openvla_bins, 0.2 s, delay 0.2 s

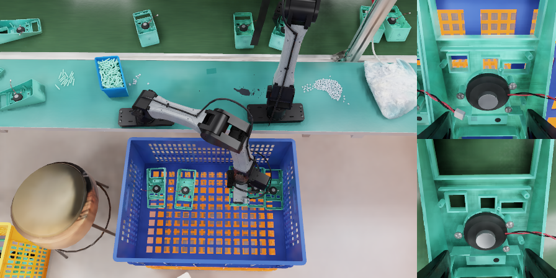R 305 -442 1300, 2 43 90, 92 34 -18, 58. L 126 184 1379, -1 35 94, -100 1 -1, 58. Camera 1057, -2 -40 -92

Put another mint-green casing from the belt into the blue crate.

126 122 103 136 129 127 182 128 128 128 128 128 128 181
